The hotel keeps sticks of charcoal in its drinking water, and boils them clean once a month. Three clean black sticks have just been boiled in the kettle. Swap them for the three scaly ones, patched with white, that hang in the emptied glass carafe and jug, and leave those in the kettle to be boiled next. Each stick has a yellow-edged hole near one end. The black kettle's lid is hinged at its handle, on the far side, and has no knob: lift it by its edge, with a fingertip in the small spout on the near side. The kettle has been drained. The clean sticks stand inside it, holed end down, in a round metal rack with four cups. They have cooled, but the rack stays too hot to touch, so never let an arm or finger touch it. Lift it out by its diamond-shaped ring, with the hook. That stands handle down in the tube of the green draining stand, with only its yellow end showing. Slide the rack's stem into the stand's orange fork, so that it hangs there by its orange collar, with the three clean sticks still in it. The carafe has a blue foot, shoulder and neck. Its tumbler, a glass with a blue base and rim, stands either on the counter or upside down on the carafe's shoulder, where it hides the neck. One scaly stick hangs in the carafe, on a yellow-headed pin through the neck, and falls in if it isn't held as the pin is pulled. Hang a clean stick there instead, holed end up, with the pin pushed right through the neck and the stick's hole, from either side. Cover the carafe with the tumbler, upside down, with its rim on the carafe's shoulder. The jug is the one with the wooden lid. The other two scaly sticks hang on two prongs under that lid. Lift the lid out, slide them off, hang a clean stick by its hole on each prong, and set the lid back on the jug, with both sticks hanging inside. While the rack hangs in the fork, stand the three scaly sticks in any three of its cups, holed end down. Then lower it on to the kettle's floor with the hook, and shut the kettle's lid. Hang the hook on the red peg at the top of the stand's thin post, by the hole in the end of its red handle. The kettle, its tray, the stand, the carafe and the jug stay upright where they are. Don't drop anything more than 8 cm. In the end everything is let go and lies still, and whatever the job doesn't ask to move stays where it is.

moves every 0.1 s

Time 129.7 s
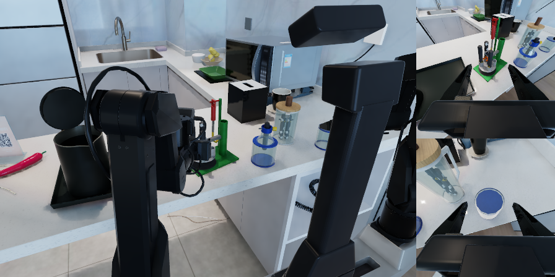C530 R612610470489548587599501513095 L490592415517520597599500483080

R497529516
R497527514
R497523511
R498514508
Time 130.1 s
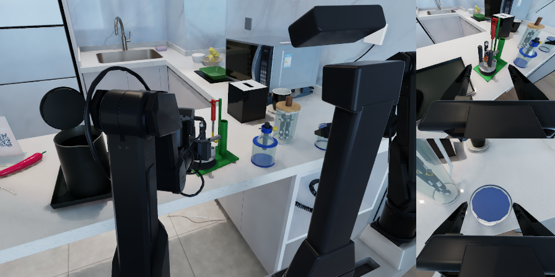C530 R612619476489549586599501512095 L490592415517520597599500483080

R499509505
R499503503500499499466
R499500501500499499466
R500499501501500500479
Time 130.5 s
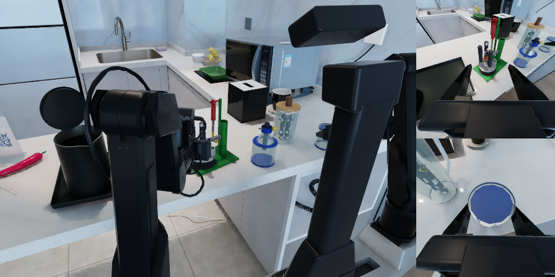C530 R612621476489549586599500513075 L490592415517520597599500483080

R500499501501500500487
R500499501501500500487
R500499501500500500487
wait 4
R500488501
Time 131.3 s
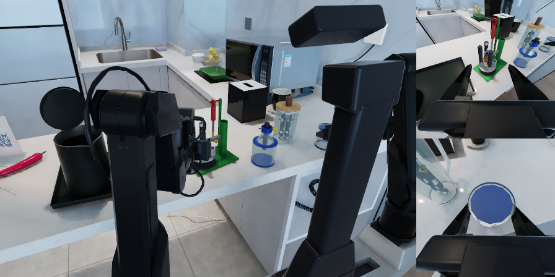C530 R612621476489550586599500513075 L490592415517520597599500483080

R500477501
R500464501
R499454504505499500490
R490436493508495501490
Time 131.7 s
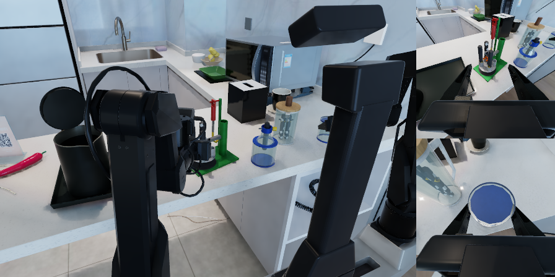C530 R611611475488553584599500514075 L490592415517520597599500483080

R482422480510491503490
R471427476511487503490
R465442478510485502490
R457462479505481501490
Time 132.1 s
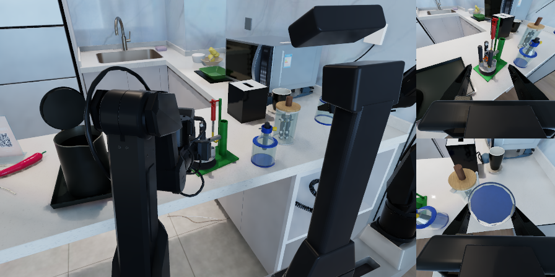C530 R600589466472545585595501531075 L490592415517520597599500483080

R452468480502479501490
R446469480501477500490
R442471480501476499490
R436474476500474499490
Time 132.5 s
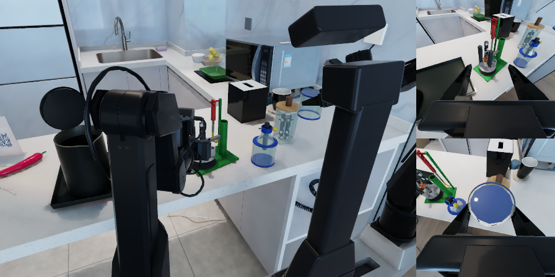C530 R579580457448547571581500559075 L490592415517520597599500483080

R431477473499473499490
R436485479499480499490
R444492486500489500490
R455498493500495500490
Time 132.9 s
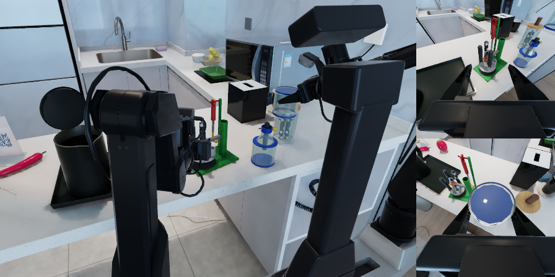C530 R557576450435550557566500575075 L490592415517520597599500483080

R461499495500497501490
R472505498
R480511499
R491518500
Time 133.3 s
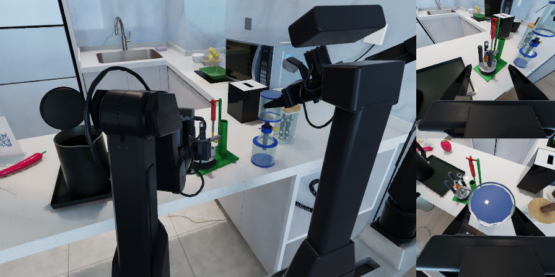C530 R547580449434550556564501576075 L490592415517520597599500483080

R497520500
R499514500
R499509500
R499502501
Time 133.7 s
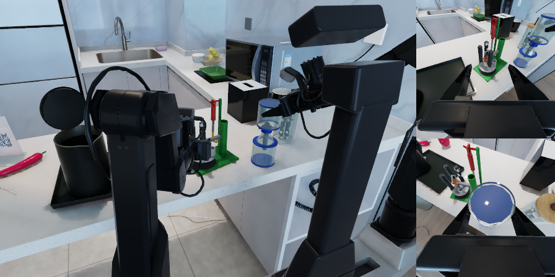C530 R547587449434551555564501577075 L490592415517520597599500483080

R499498501
R499496501
R499496501
R499496501
R499496501
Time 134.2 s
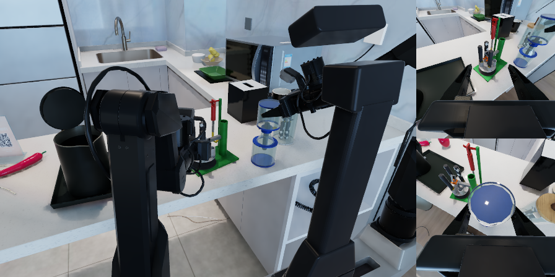C530 R547587449434550555564501577075 L490592415517520597599500483080

R499497501
R500498500
R500498500
hold
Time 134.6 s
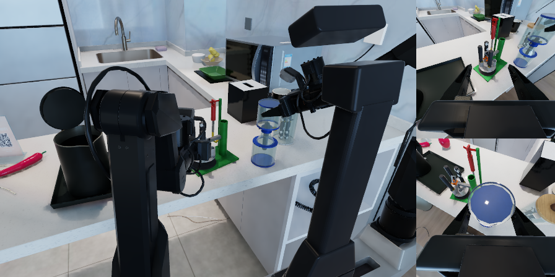C530 R547586449433550556564501577075 L490592415517520597599500483080

hold
R500502500
R500505500
R500507500501500499490
R500509500
